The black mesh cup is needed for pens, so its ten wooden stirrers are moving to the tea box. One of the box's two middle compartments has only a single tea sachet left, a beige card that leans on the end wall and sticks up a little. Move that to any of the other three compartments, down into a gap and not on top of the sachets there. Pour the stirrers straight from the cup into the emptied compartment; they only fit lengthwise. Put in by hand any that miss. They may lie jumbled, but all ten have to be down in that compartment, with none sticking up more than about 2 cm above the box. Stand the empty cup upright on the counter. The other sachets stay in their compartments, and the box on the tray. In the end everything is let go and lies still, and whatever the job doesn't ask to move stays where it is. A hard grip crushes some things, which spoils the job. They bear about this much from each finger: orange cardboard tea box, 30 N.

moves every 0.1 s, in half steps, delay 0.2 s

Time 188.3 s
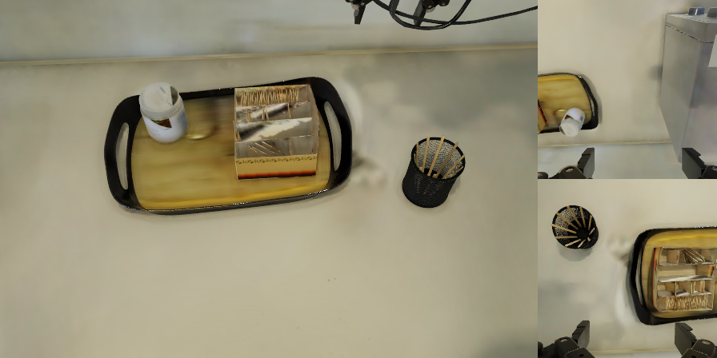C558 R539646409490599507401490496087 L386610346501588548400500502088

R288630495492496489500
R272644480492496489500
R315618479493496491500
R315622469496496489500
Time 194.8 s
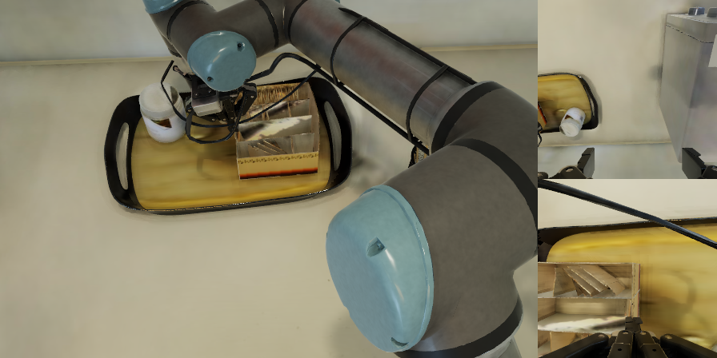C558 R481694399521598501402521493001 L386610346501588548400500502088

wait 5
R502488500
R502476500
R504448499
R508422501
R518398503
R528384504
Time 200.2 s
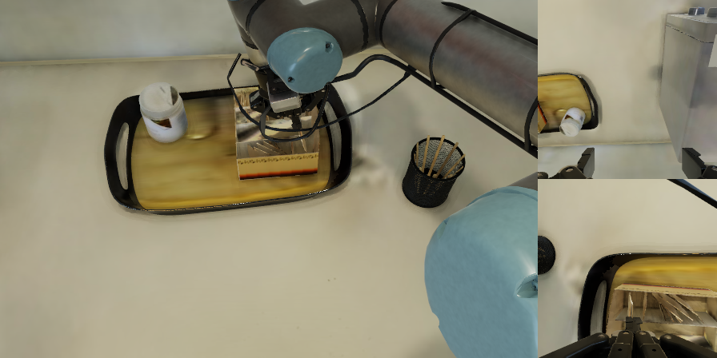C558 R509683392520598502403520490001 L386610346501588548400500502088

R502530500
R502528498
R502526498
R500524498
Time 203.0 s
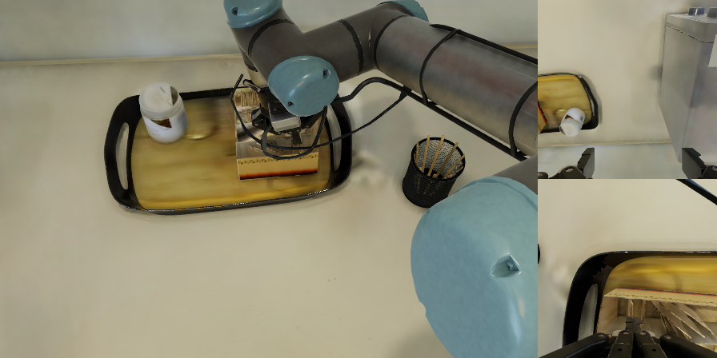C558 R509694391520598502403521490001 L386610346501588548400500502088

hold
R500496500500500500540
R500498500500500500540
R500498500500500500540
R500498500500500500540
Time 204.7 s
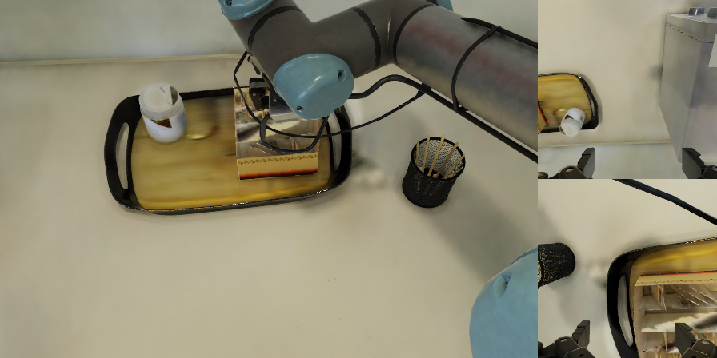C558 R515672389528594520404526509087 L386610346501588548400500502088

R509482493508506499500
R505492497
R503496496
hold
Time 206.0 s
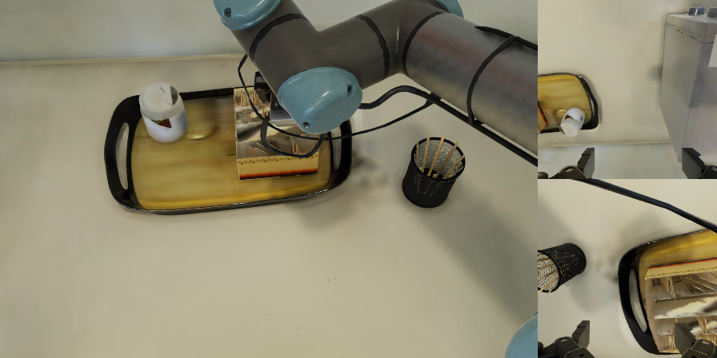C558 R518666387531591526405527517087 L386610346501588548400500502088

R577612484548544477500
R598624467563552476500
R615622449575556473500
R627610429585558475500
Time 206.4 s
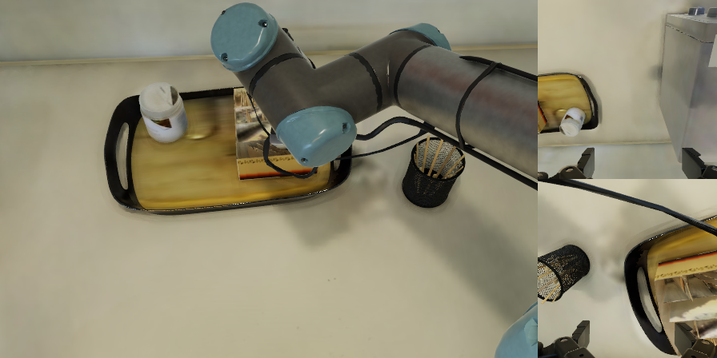C558 R523675386540585533410530532087 L386610346501588548400500502088

R633588412589554478500
R631564399590548482500
R622540396583540485500
R604520403573532489500
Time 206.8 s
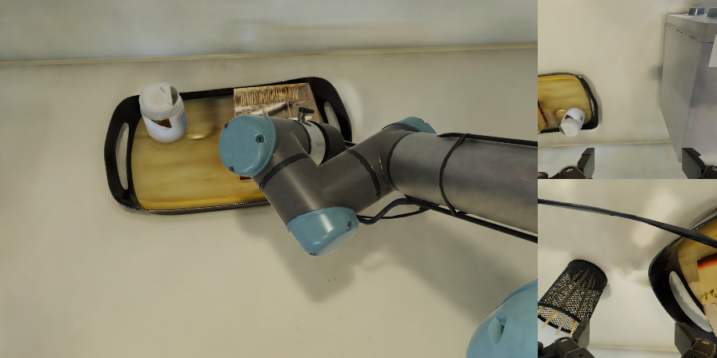C558 R538688379558566547424523561087 L386610346501588548400500502088

R579508421556522493500
R553502448537514496500
R531500469523508498500
R517502484511504498500
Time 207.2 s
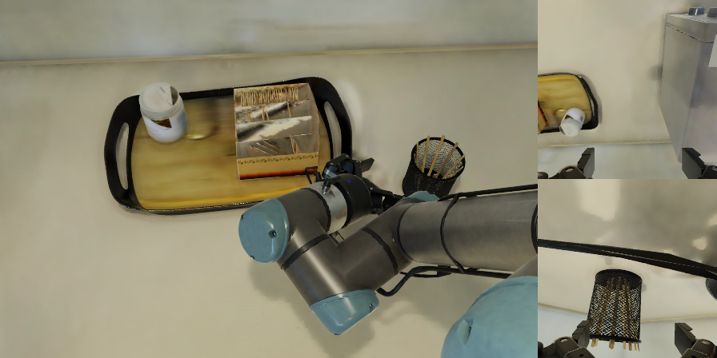C558 R551692368568547556435505576087 L386610346501588548400500502088

R507502493
R503502496
hold
hold
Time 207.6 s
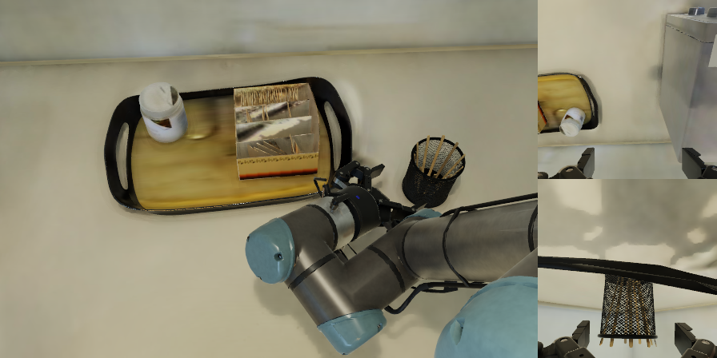C558 R553692365570542557437500577087 L386610346501588548400500502088

hold
hold
hold
hold
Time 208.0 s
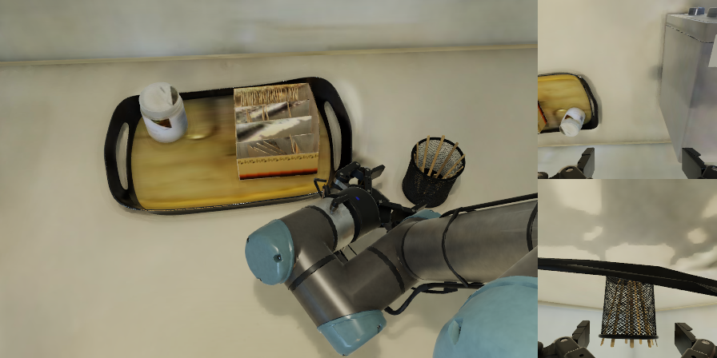C558 R554692365571542557437501578087 L386610346501588548400500502088

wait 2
R507506507
R516514513
R523520520
R529526523
R527524521
R529526521
R531526521
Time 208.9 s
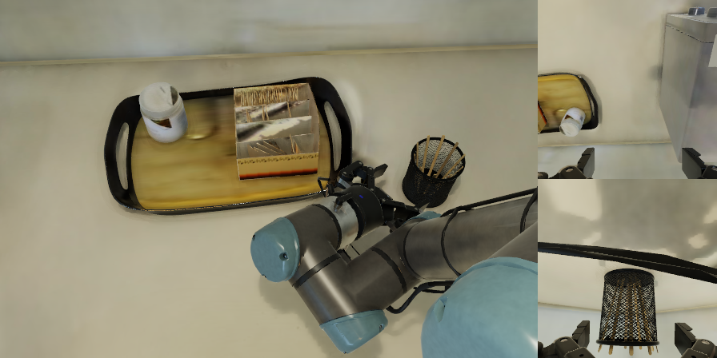C558 R556694367570542557437501577087 L386610346501588548400500502088

R533528521
R533528523
R529526521
R529526521
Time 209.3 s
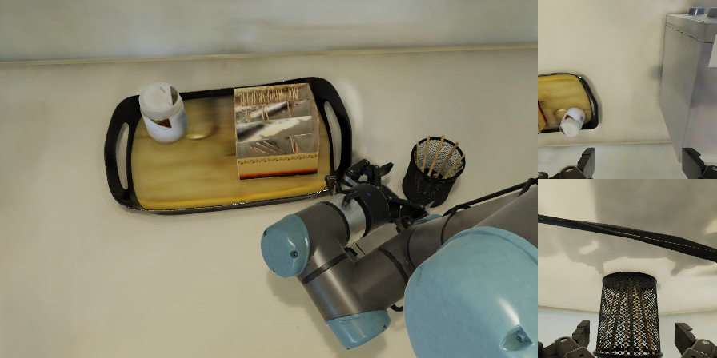C558 R559697370570542557437501577087 L386610346501588548400500502088

R527524519
R525522518
R523520518
R522518516
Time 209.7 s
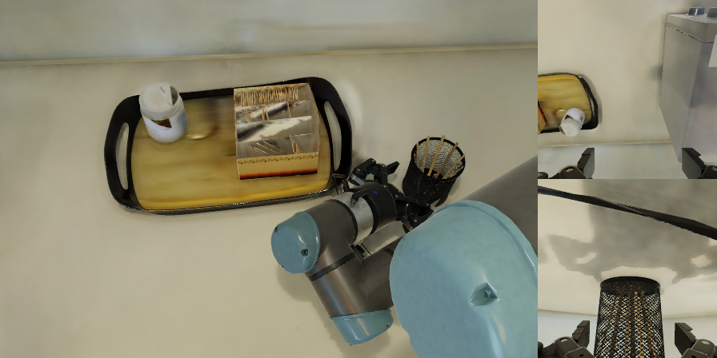C558 R562700372570542557437501577087 L386610346501588548400500502088

R520516515
R518514515
R516514513
R514512512
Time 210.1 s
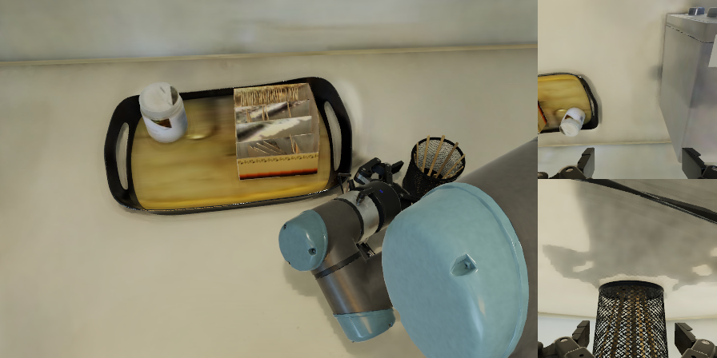C558 R565702374570542557437501577087 L386610346501588548400500502088

R515512510
R513510510
R511508510
R511508510
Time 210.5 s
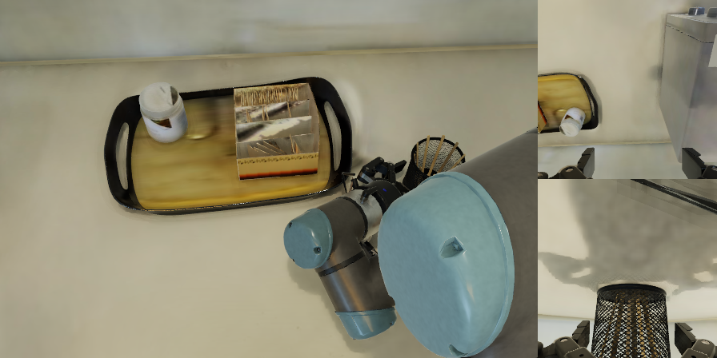C558 R566704375570542557437501577087 L386610346501588548400500502088

R509506507
R509506507
R507506505
R507506505
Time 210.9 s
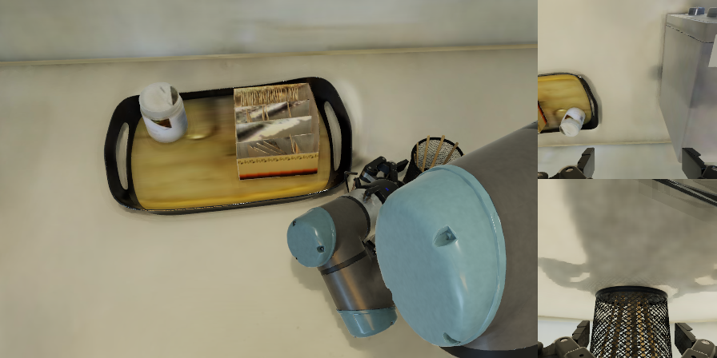C558 R568705376570542557437501577087 L386610346501588548400500502088

R507506505
R507504505
R507504505
R507504505
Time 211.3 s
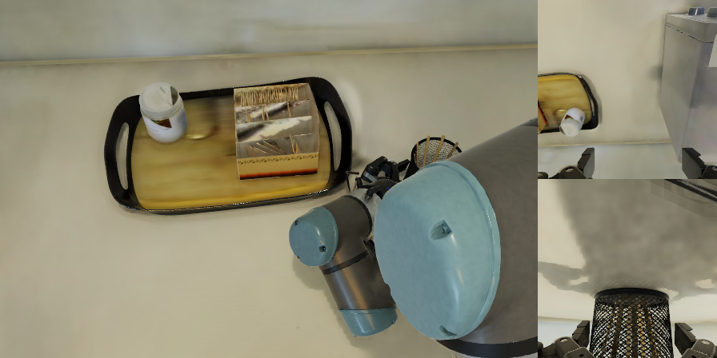C558 R568706377570542557437501577087 L386610346501588548400500502088

R507504505
R507504505
R505504505
R505504505
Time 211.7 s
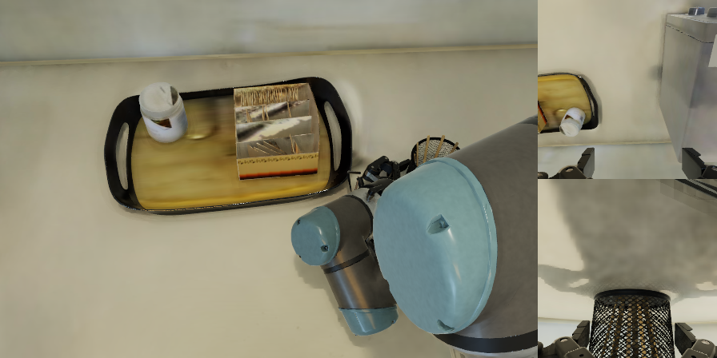C558 R569706377570542557437501577087 L386610346501588548400500502088

R505504505
R503502505
R504502503
hold
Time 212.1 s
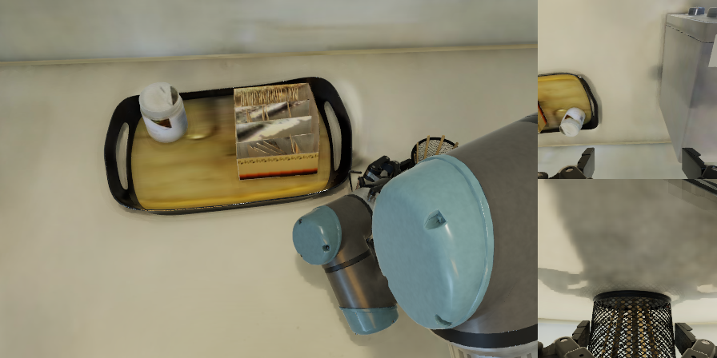C558 R570707378570542557437501577087 L386610346501588548400500502088

hold
hold
R502500500502500500460
R500500500502500500460
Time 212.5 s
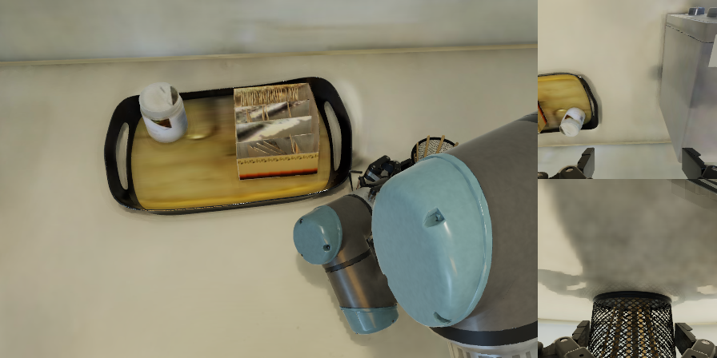C558 R570707378570542557437501577087 L386610346501588548400500502088

R500500500500500500460
hold
R500500500500500500460
R500500500500500500460
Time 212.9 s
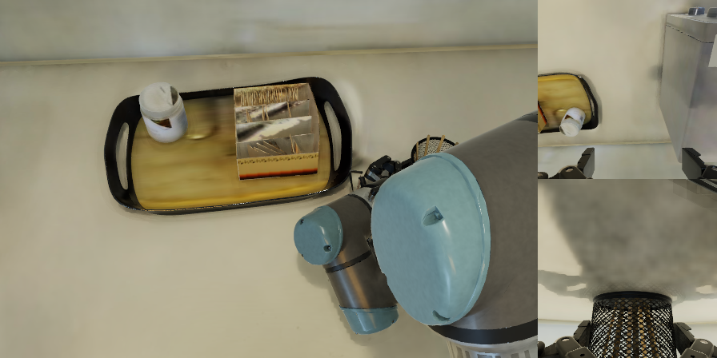C558 R570707378570542557437500577085 L386610346501588548400500502088

R500500500500500500460
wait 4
R500488500
R500476500
R500448500
R500422500
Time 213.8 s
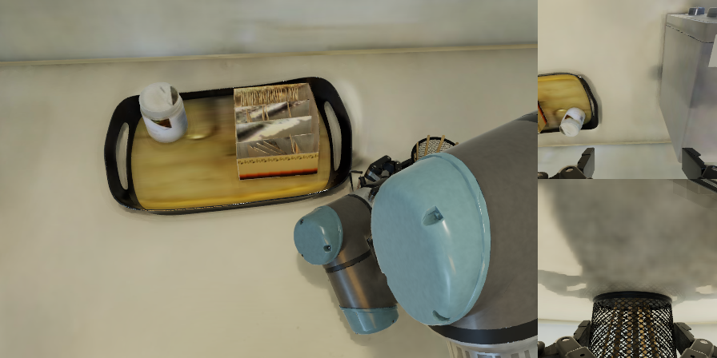C558 R570707378570542557437500577085 L386610346501588548400500502088

R492398501500506500490
R486380502500510500490
R471368504500520500490
R456358507502528500490
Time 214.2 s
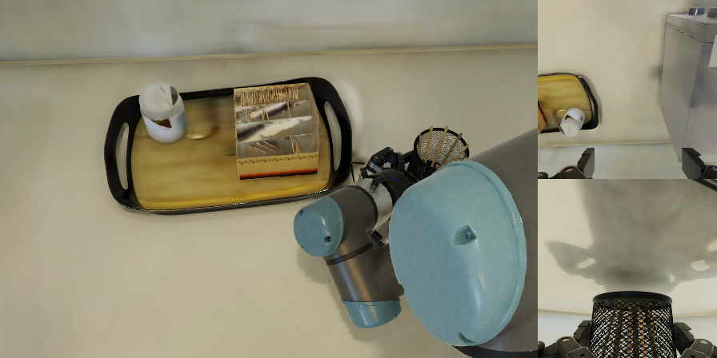C558 R570699378571542557437501578085 L386610346501588548400500502088

R448358508502532500490
R442358507502536500490
R449378504502532500490
R457396503502526500490
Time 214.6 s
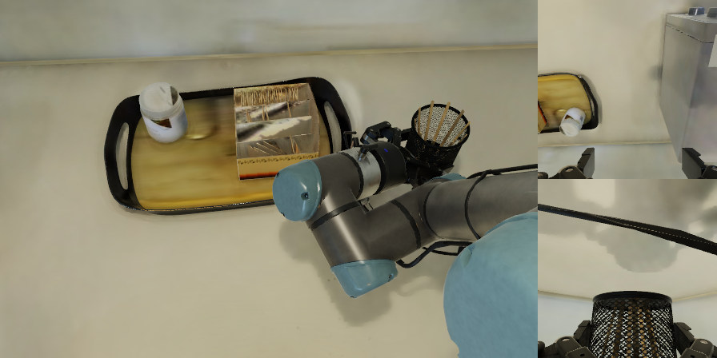C558 R566686379575543550444501583085 L386610346501588548400500502088

R470424499502518500490
R482450499502512500490
R490472498500506500490
R494484499
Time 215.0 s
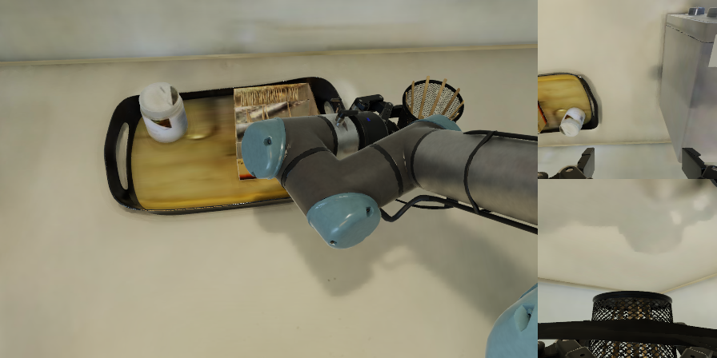C558 R560672380581542540455500589085 L386610346501588548400500502088

R496490499
R496494499
R498496500
hold
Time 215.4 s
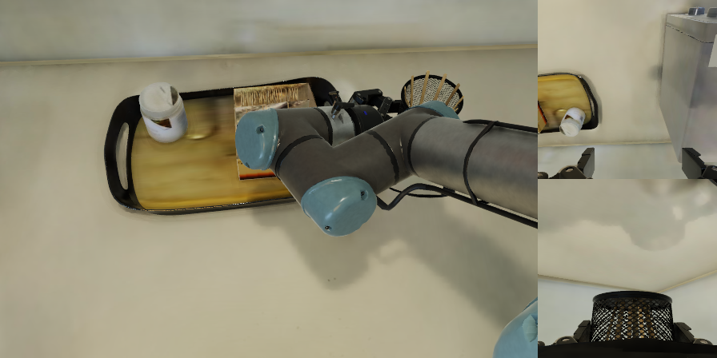C558 R559670380582542538457501590085 L386610346501588548400500502088

hold
hold
hold
hold
hold
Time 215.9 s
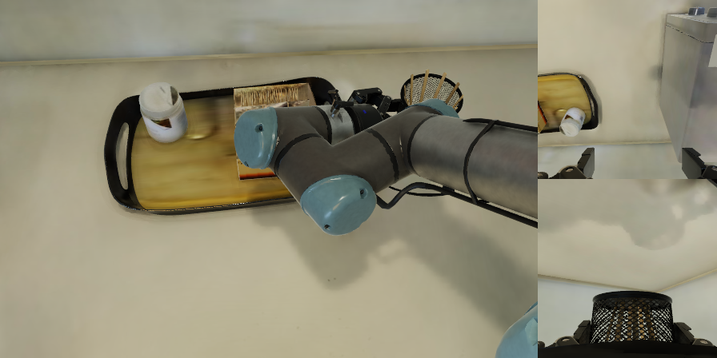C558 R559669380582543539457500590085 L386610346501588548400500502088

hold
R489504504500500502490
R458512520500500512490
R409522540500500528490
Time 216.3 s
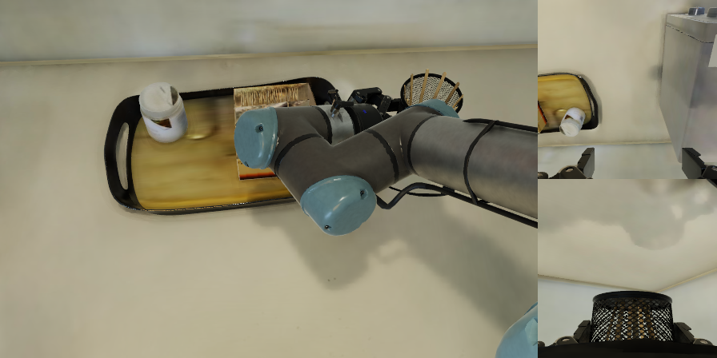C558 R559669380582543539457500590085 L386610346501588548400500502088

R348532563501500545490
R289538580498500561490
R233540585496498574490
R279530566497498560490
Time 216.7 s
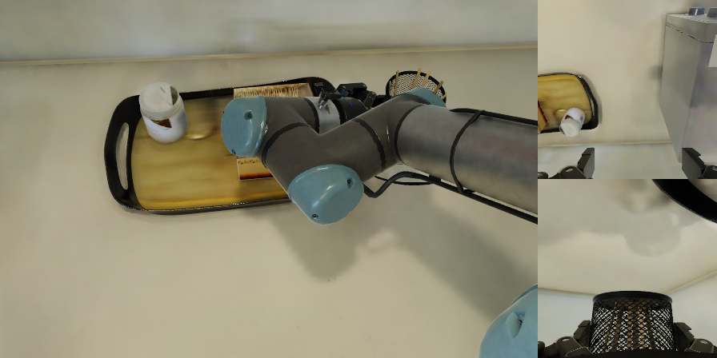C558 R550671384577550539457496590085 L386610346501588548400500502088

R250526559494498566490
R231518548491496567490
R282512534494496554490
R265506525491496557490
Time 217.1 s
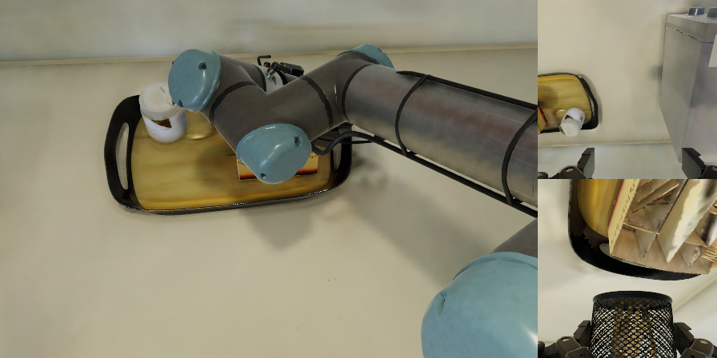C558 R522675393560570538459486590085 L386610346501588548400500502088

R269498516491494555490
R278494507490494553490
R316492501491496543490
R373494498493496529490
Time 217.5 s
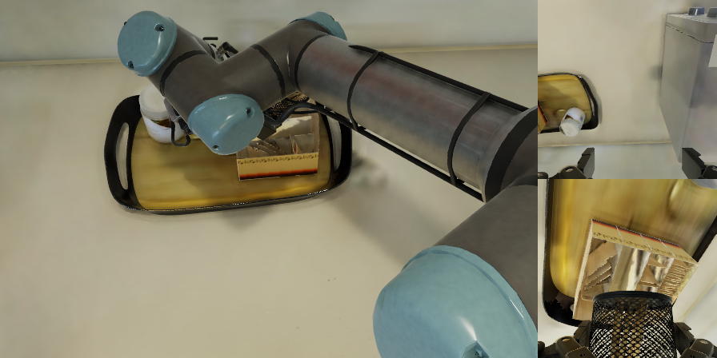C558 R493676397541584537462479590085 L386610346501588548400500502088

R421496498495498517490
R460500498496500510490
R480502499
R490502500
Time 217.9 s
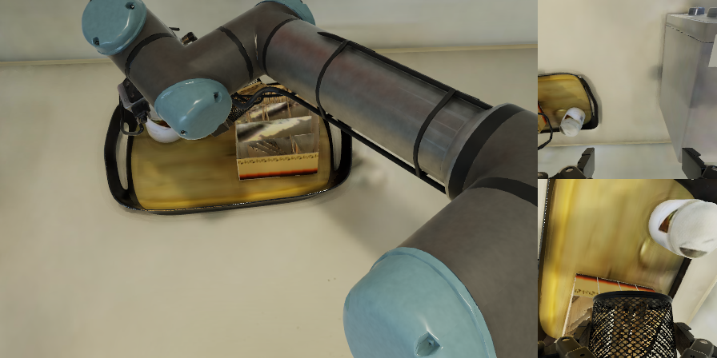C558 R476675397528590535463476590085 L386610346501588548400500502088

R494502499
hold
hold
hold
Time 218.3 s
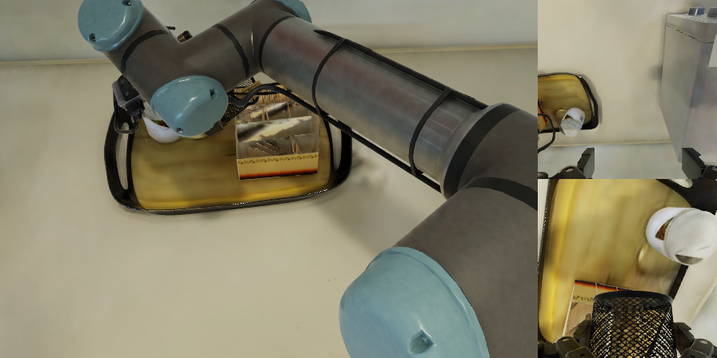C558 R474675397526590534464476590085 L386610346501588548400500502088

hold
hold
R500502500501498508490
R500504500499498516490
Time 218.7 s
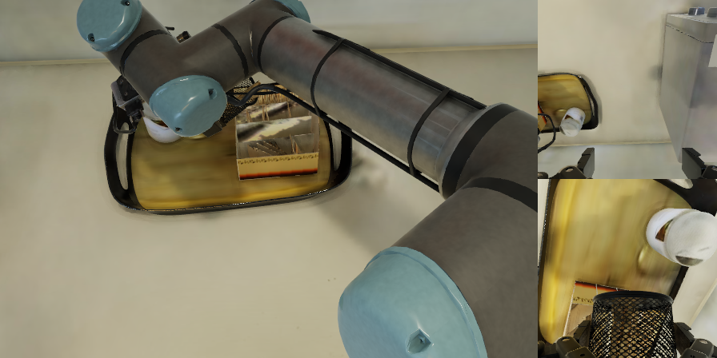C558 R474676397526590534464476590085 L386610346501588548400500502088

R498508500497498532490
R500506502495500544490
R500506502493500556490
R500508502492500562490
R504508501492500564490
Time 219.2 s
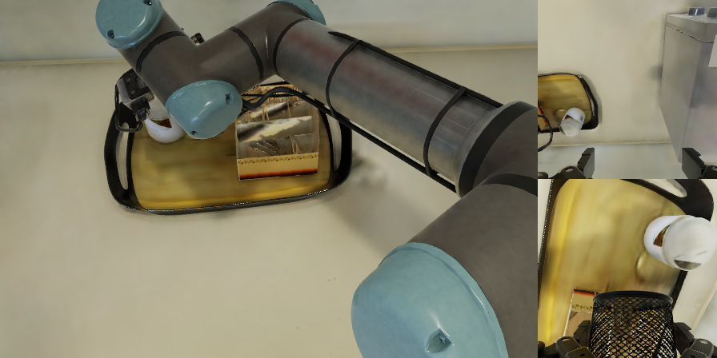C558 R473677397516593533466474590085 L386610346501588548400500502088

R506506501492500565490
R510506502494500566490
R512506502493500568490
R516506503493500568490
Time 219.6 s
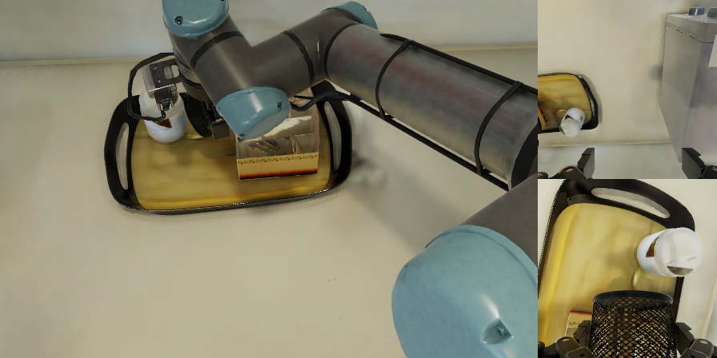C558 R473679397492595529474470592085 L386610346501588548400500502088

R518506501493500568490
R522506501492500565490
R524504502492500564490
R526502502493500560490
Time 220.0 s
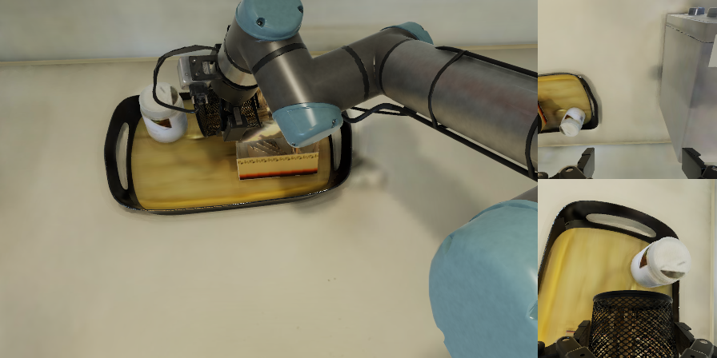C558 R475681397465590526484467593085 L386610346501588548400500502088

R528500502493500558490
R528494502495500554490
R528490502496500552490
R528488502494500552490
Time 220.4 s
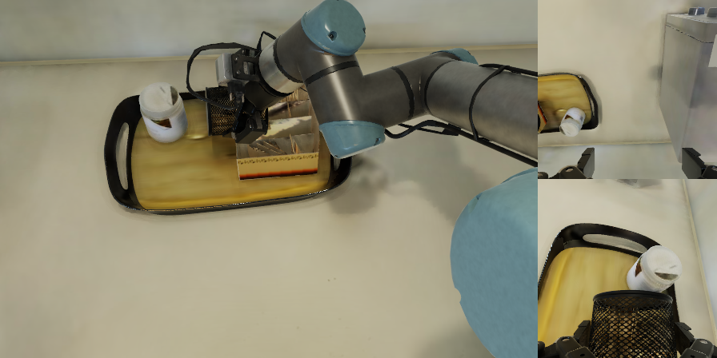C558 R477681397446581523491467594085 L386610346501588548400500502088

R528484502494500550490
R528482502494500550490
R530480503494500548490
R530480501494500548490
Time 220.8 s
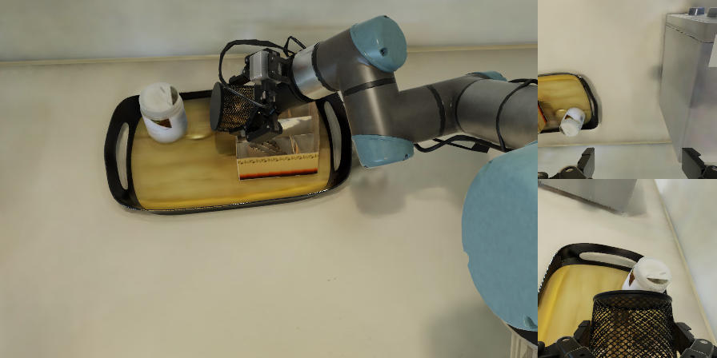C558 R480680398428566522499468595085 L386610346501588548400500502088

R532480501494500548490
R532482501494500548490
R534484501494500548490
R532486501492500547490
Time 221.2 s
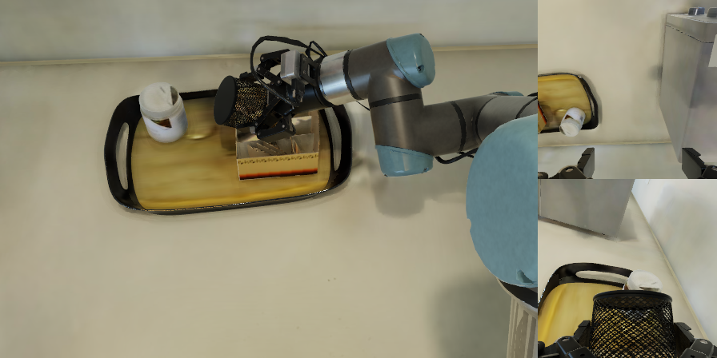C558 R483677398416551520506471595085 L386610346501588548400500502088

R532488501493500545490
R524490500494500536490
R514490498496500526490
R500486498499498516490
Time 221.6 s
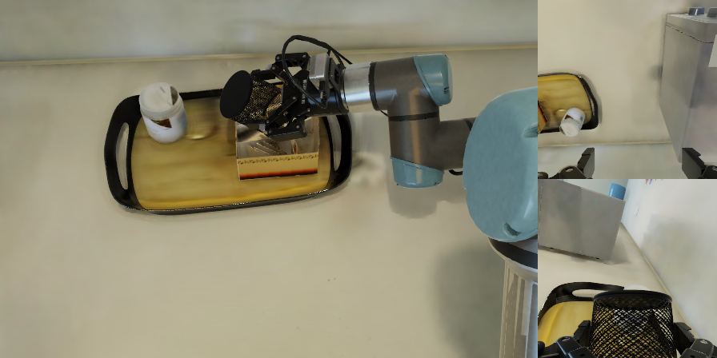C558 R486676399409536520511474596085 L386610346501588548400500502088

R488482498501500508490
R478478497
R472476498
R466466495501500496490
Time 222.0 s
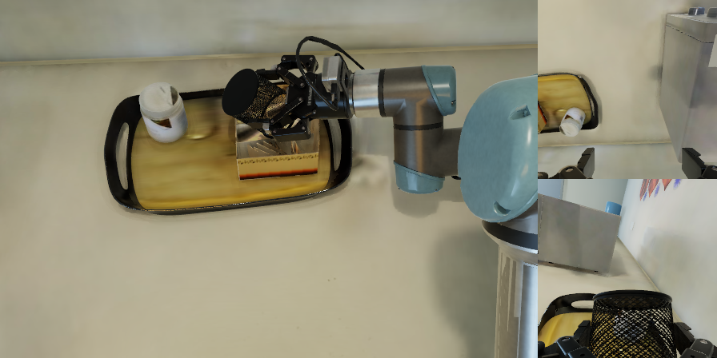C558 R488674399405526519513477597085 L386610346501588548400500502088

R462456496502500490490
R460440496503500482490
R460430496504500474490
R475434494505500466490
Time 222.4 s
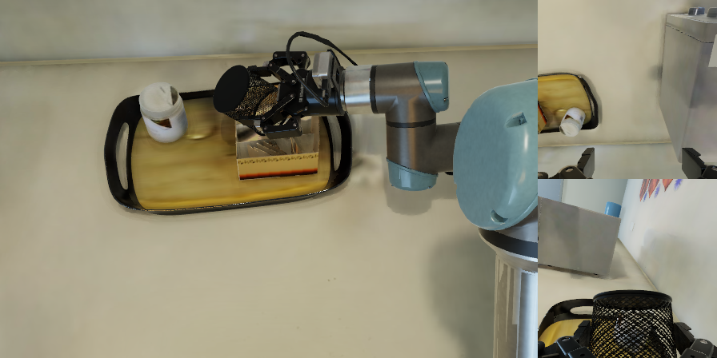C558 R484671398406527519513477597085 L386610346501588548400500502088

R489440494507498459490
R505446493508498451490
R515450492509498445490
R522450491510498439490
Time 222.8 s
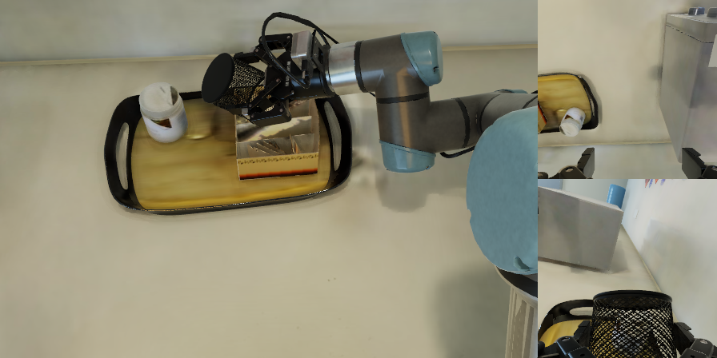C558 R480664398410539520510475596085 L386610346501588548400500502088

R526450490510498437490
R528450490510500435490
R530448491510500435490
R530448491510500435490
